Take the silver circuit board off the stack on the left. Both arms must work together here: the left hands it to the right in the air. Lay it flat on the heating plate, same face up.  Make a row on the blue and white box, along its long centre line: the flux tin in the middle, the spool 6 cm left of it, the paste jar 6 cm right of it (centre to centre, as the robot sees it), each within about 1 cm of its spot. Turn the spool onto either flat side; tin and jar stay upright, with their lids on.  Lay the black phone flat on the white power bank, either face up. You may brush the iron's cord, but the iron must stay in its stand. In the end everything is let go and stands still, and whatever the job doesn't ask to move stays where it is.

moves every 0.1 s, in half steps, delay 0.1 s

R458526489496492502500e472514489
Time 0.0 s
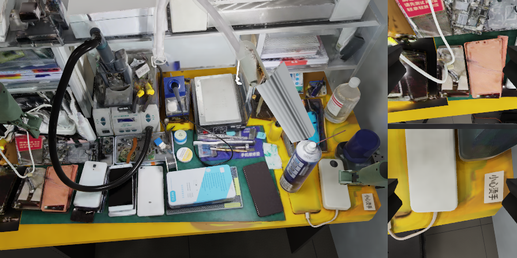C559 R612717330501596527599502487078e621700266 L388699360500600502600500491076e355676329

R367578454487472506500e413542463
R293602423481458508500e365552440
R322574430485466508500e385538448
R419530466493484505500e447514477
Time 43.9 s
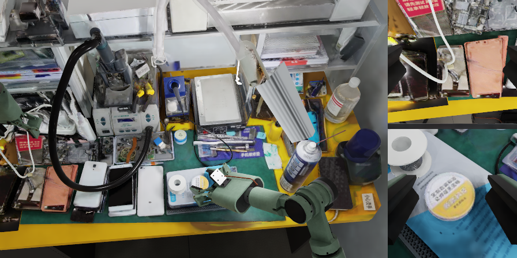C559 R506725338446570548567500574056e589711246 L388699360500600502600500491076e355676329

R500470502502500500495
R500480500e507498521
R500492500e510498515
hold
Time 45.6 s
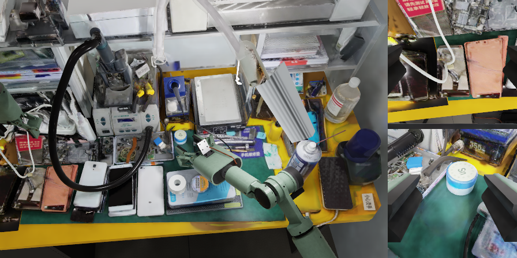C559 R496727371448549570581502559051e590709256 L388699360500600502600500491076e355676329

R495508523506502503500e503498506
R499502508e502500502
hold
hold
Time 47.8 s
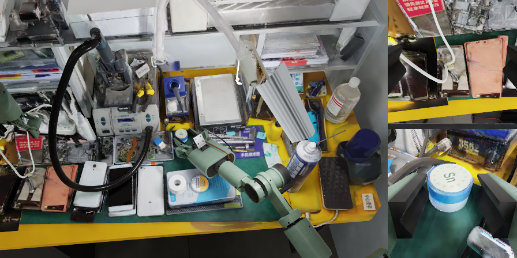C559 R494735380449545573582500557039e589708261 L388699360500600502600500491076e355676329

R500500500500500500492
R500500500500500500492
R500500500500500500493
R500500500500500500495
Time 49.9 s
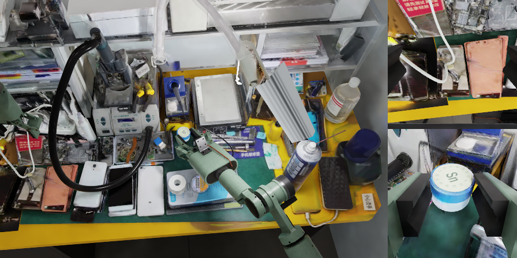C559 R496723373453539579586501551035e586710248 L388699360500600502600500491076e355676329

R573506408496508499500e535508393
R585500392496508499500e540500374
R587494388496508497500e542492372
R579488395496508497500e537484382
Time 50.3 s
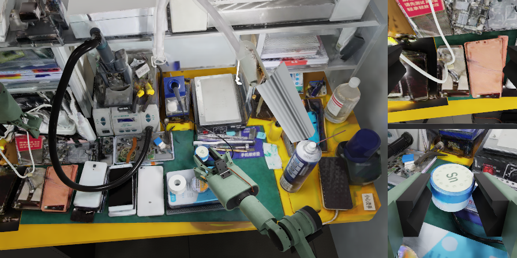C559 R511722354457542580588501547035e592711228 L388699360500600502600500491076e355676329

R562488414496504497500e528482404
R540492447e517486439
R516500480e507494477
R503502496
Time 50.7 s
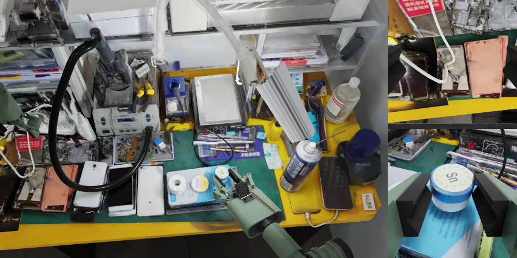C559 R522720339460544580590501544035e598708211 L388699360500600502600500491076e355676329

hold
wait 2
R500510500
R500520500
R500524500
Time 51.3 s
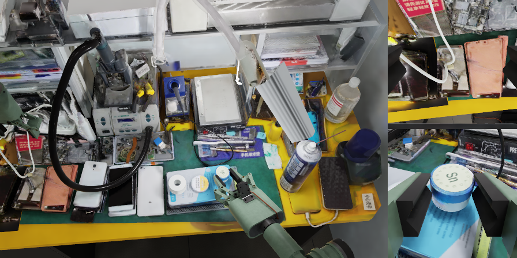C559 R522720339460544581590501544035e598708210 L388699360500600502600500491076e355676329

R500524498e494496487
R502520500e492498487
R502516500
R500508500500502500514
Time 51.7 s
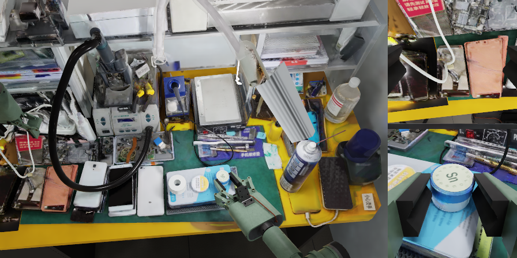C559 R523726339460544580590500544035e598707208 L388699360500600502600500491076e355676329

R498502500500502500514
R498500498500500500512
hold
hold
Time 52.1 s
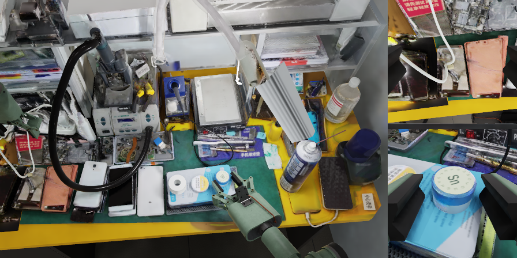C559 R523726339461544581590501543047e597707207 L388699360500600502600500491076e355676329

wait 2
R500488500
R500476500
R500470500
R500472500
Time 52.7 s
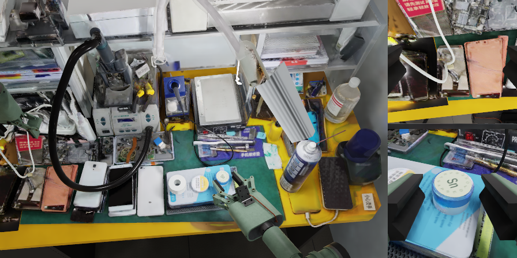C559 R523724339461545581590500543047e597707208 L388699360500600502600500491076e355676329

R500476502
R494478503500496500528
R486476504502494502528
R485474506502492502522
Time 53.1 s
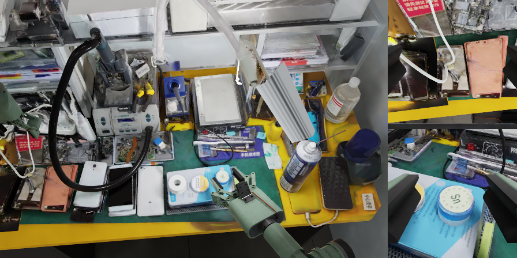C559 R522718339459544580589501545061e596708210 L388699360500600502600500491076e355676329

R485476506502492500506
R485476506502492500500e497504521
R490486503e493502507
R498494502
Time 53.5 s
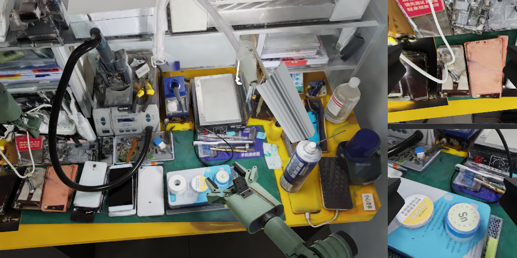C559 R519714340455543578587500550075e597709215 L388699360500600502600500491076e355676329

hold
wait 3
L502500502e500500500
L504504503500494500500e496498501
L509508507500486500500e492496499
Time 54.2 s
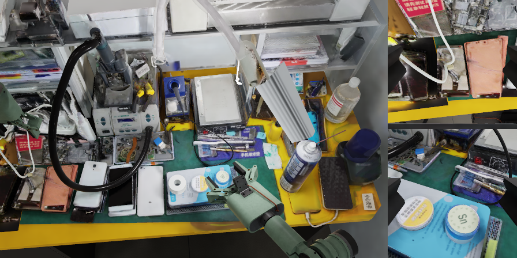C559 R519713340455543578587500550075e597709215 L389699361500600502600500492076e355675329

L513512510502480500500e488492500
L518516512502476500500e484490500
L520520512502470500500e480488501
L522524513502466500500e478486501
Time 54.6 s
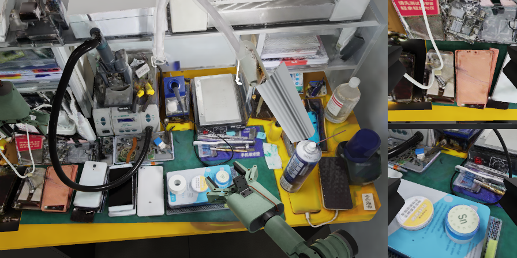C559 R519713340455543578587500550075e597709215 L392701363501600503600499509076e353674329

L522530513500464500500e478484501
L522534513500460500500e478484499
L522538511500458498500e476484499
L519542508500456498500e473484497
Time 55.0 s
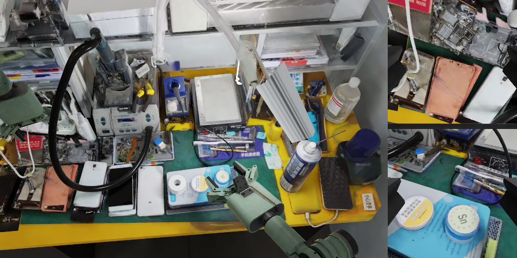C559 R519713340455543578587500550075e597709215 L397708366500600504593498538076e348671329

L515546506498454498500e473482497
L513548504498456500500e475482497
L510550503498456500500e477482497
L506550501498456498500e477484497
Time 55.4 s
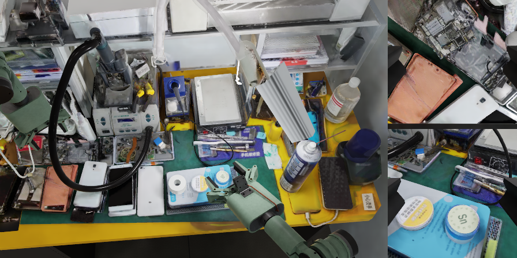C559 R519713340455543578587500550075e597709215 L401718367500600503574498567076e343667328

L502550500498458500500e477484495
L499546496498462500500e481486496
L499542496498466500500e483488496
L496538497498470500500e486488498
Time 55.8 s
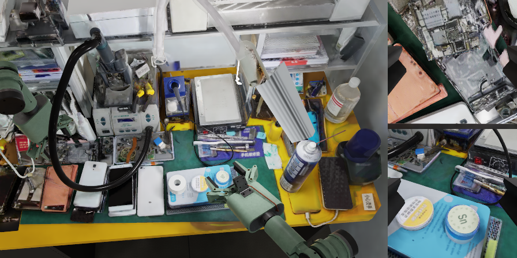C559 R519713340455543578587500550075e597709215 L402728367500600502550499586076e339664328

L496530497498476500500e488490498
L496522499498482500500e492494497
L498512498500490500500e496496499
L500504498e496498499
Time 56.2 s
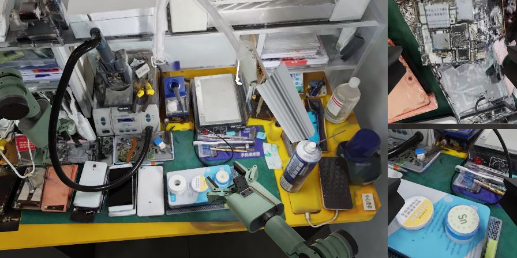C559 R519713340455543578587500550075e597709215 L401733366500600500536500593076e337662327

hold
hold
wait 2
L500510502
L500518502
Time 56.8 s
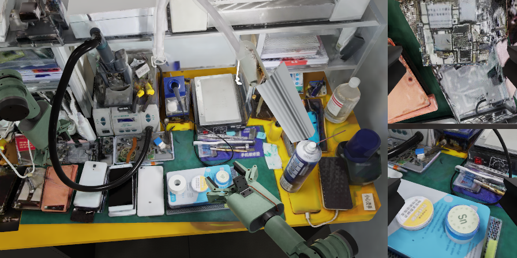C559 R519713340455543578587500550075e597709215 L401734366500600500535500594076e336662327

L500518500500498500495
L500516500500498500495
L500514500
L500512500
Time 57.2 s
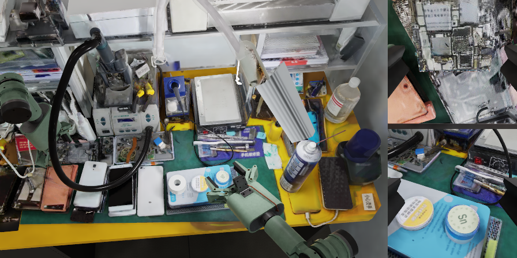C559 R519713340455543578587500550075e597709215 L401736366500600501534499594074e336663326

L500508502
L500506502
L500506500500500500495
L500506500500500500506
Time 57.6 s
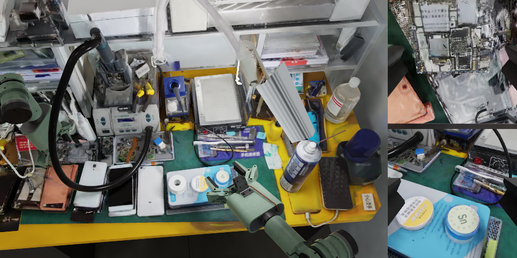C559 R519713340455543578587500550075e597709215 L401737367500600501534499594075e336663326

L502504500
hold
hold
L500490500
L500478500
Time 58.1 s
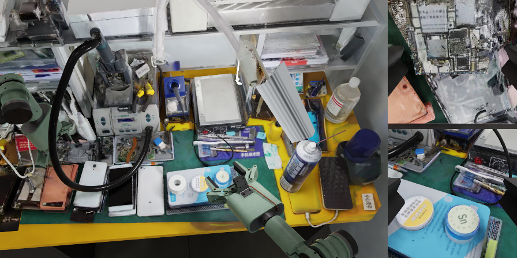C559 R519713340455543578587500550075e597709215 L401737367500600501534499594075e337663326

L500474500
L502474502500500500506
L500474502
L501472504
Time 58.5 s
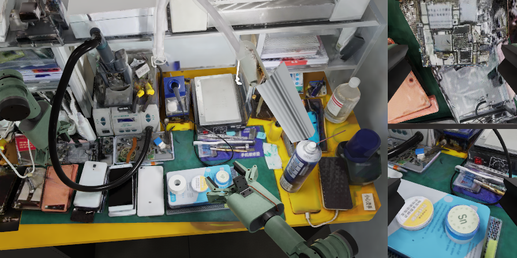C559 R519713340455543578587500550075e597709215 L401733366500600500534500594069e337662327

L501470504500500500506
L500472502
L500484502500546500500
L500496502500592500506
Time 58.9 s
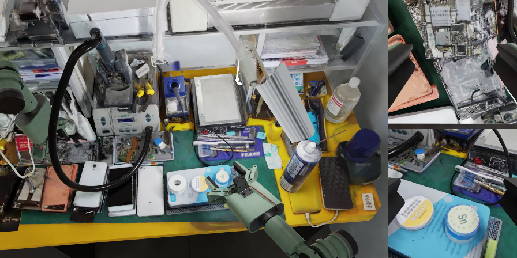C559 R519713340455543578587500550075e597709215 L401728367500600500541500591065e337659329

L500500500500602500500
L500498500500602500500
L498498500500602500506
L498500502500602500500
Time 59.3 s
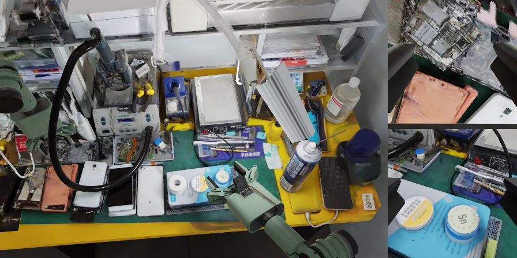C559 R519713340455543578587500550075e597709215 L401727367500600500593500536061e335654331

L498500502500600500500
L500498500500600500506
L500498500500602500500
L500500502500602500500
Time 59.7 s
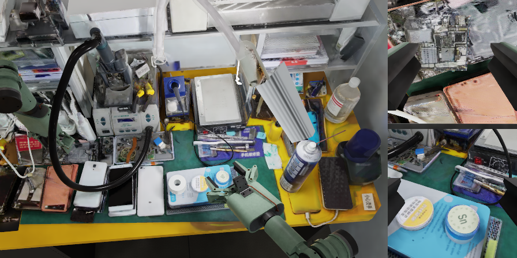C559 R519713340455543578587500550075e597709215 L401727367500600500591500459056e333650332

L500500502500602500506
L500498500500602500500
L500498500500602500500
L500500500500602500500
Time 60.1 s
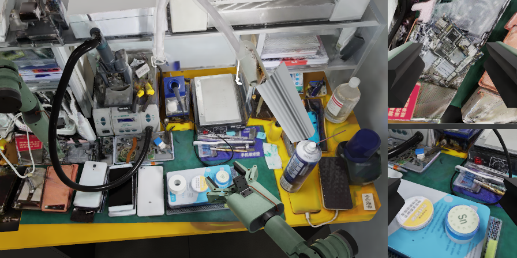C559 R519713340455543578587500550075e597709215 L401727367499600500534500406051e333646333

L500500500500556500500
L498500500500510500500
hold
hold
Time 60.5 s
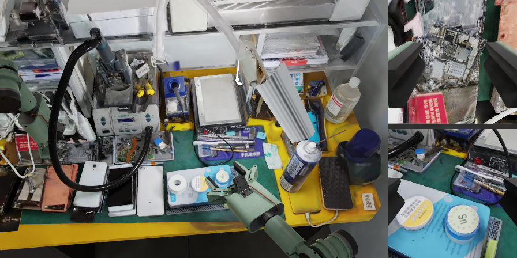C559 R519713340455543578587500550075e597709215 L401727367499600500500500400051e332644334

hold
L494504503500504500512
L490510503500508500512
L488512502500508500509
L488510502500508500500
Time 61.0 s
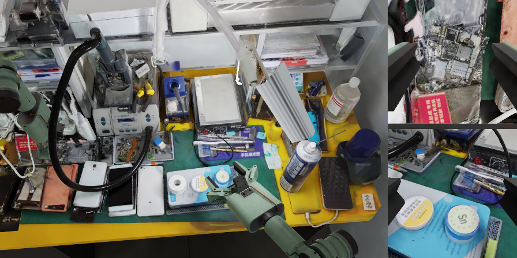C559 R519713340455543578587500550075e597709215 L401728367500600500496500400060e331644333

L488508502500506500500
L490508501500506500500
L492508503
L494506503500504500514
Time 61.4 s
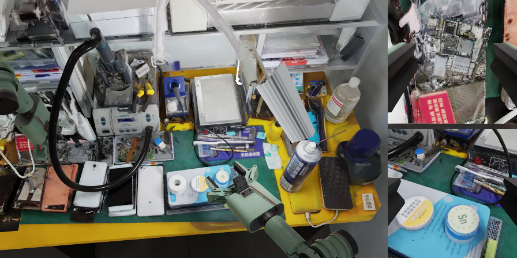C559 R519713340455543578587500550075e597709215 L399730368500600500491500400061e330644332

L494506501500506500514
L494506501500504500511
L494504501500504500500
L494504501
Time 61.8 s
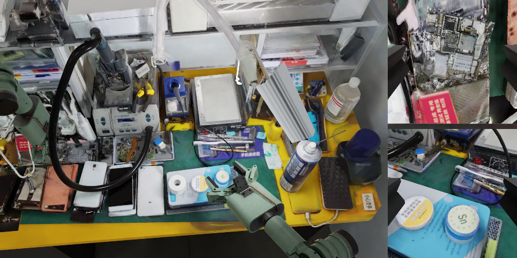C559 R519713340455543578587500550075e597709215 L397731368500600500488500401073e329644332

L494504501500502500500
L494504501500504500500
L494504503
L496504502
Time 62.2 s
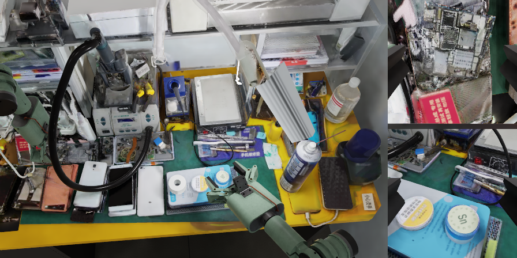C559 R519713340455543578587500550075e597709215 L396732368500600500485500401073e329644331

L496504501500502500500
L496504501500504500500
L496504501
L496502501500502500500
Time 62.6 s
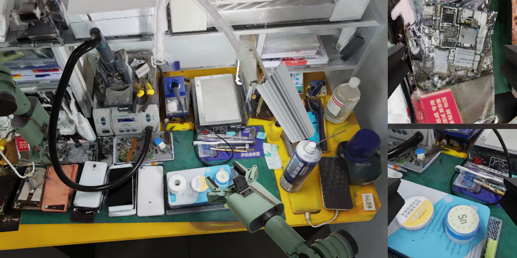C559 R519713340455543578587500550075e597709215 L396732368500600500484500401073e328644331

L496502501500504500500
L496504501
L496504501500502500500
L496502502
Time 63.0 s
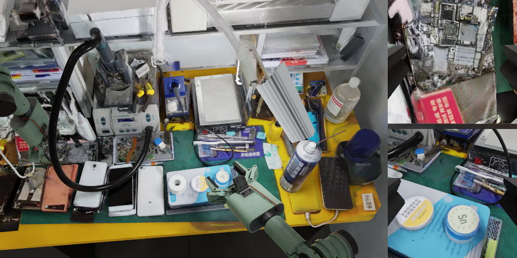C559 R519713340455543578587500550075e597709215 L395733368500600500482500402073e328644330

hold
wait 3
L500504500
L498508500
L498508500
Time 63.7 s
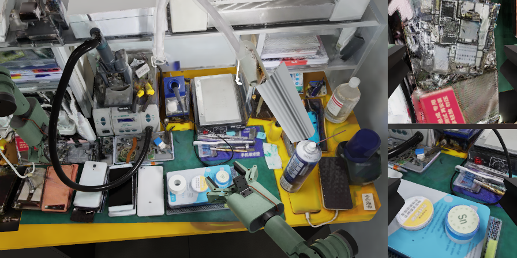C559 R519713340455543578587500550075e597709215 L395734369500600500481500402073e328644330

L498508500
L498508500
L498506500
L500504500
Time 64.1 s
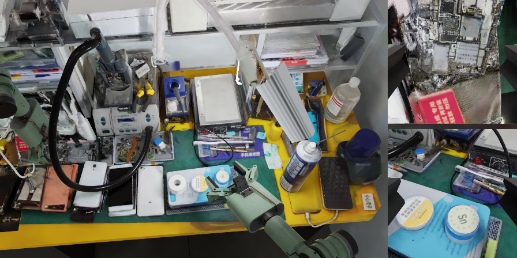C559 R519713340455543578587500550075e597709215 L394735369500600500481500402073e327645330

L500504500
L498506500
L498506500500502500500
L500506500
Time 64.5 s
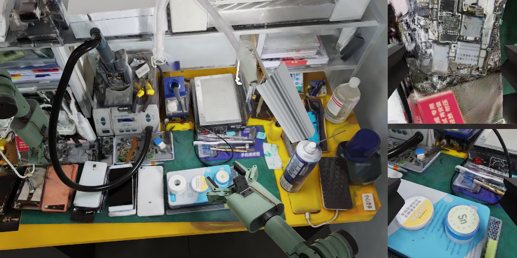C559 R519713340455543578587500550075e597709215 L394736369500600500481500402073e327645330

L500504500
L500504500
L498504500
L500504500
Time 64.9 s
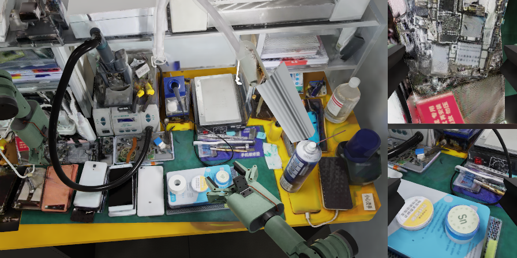C559 R519713340455543578587500550075e597709215 L394737369500600500481500402073e327645330

L500504500
L500504500
L500504500
hold
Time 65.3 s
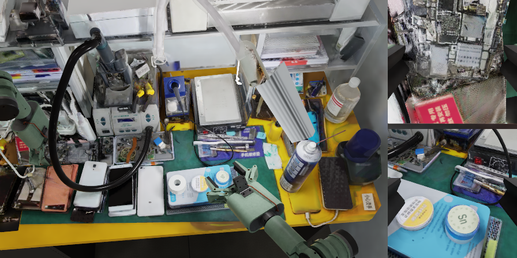C559 R519713340455543578587500550075e597709215 L394738369500600500481500402073e328646329

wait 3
L500502500
hold
L500502500500500500495
L500502500500500500495
L500502500500500500495
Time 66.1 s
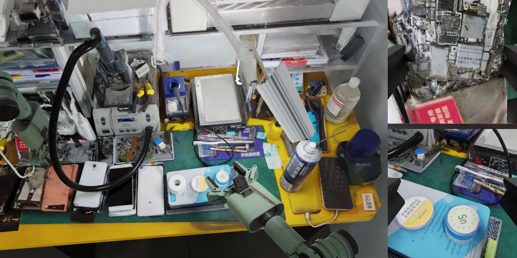C559 R519713340455543578587500550075e597709215 L394738369500600500481500402071e328646329

L500500500500500500492
L500500500500500500495
L500500500500500500492
L500502500500500500492
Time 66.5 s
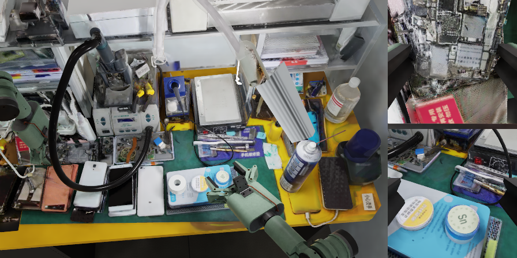C559 R519713340455543578587500550075e597709215 L394738369500600500481500402066e328646329

L500502500500500500495
L500502500500500500495
L502490498500500500506
L504478498
